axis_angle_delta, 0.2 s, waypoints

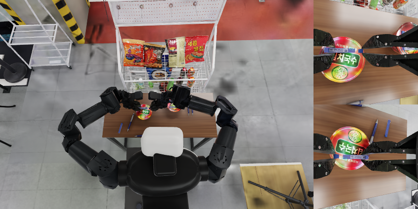R 435 43 102, 1 54 -84, 100 -3 0, 10. L 439 129 105, -1 -42 -91, -100 4 0, 10. Camera -11 23 1354, 35 -1 -94, -6 -100 -1

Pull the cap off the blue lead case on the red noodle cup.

right position: -0.1 0.1 -0.4; rotation: -0.26 0.63 0.73 0.1; gripper: 0.0
left position: -0.1 0.1 -0.8; rotation: 0.01 0.93 0.38 0.5; gripper: 0.0
